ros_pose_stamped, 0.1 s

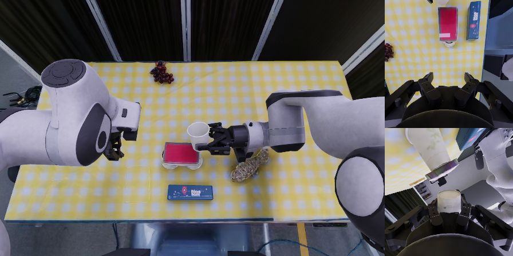R 440 -22 166, -12 99 4, -88 -13 46, 58. L 414 206 216, 0 0 -100, -100 2 0, 85. Camera 197 -3 835, 39 0 -92, 2 -100 1
right_pose: {position: {x: 0.4400, y: -0.0219, z: 0.1656}, orientation: {x: -0.394, y: 0.568, z: 0.640, w: 0.336}}
right_gripper: {position: 0.0582}
left_pose: {position: {x: 0.4143, y: 0.2056, z: 0.2163}, orientation: {x: 0.699, y: -0.715, z: 0.002, w: 0.001}}
left_gripper: {position: 0.0850}

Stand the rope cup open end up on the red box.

right_pose: {position: {x: 0.4176, y: 0.0209, z: 0.1466}, orientation: {x: -0.529, y: 0.448, z: 0.587, w: 0.418}}
right_gripper: {position: 0.0583}
left_pose: {position: {x: 0.4142, y: 0.2057, z: 0.2165}, orientation: {x: 0.699, y: -0.715, z: 0.002, w: 0.001}}
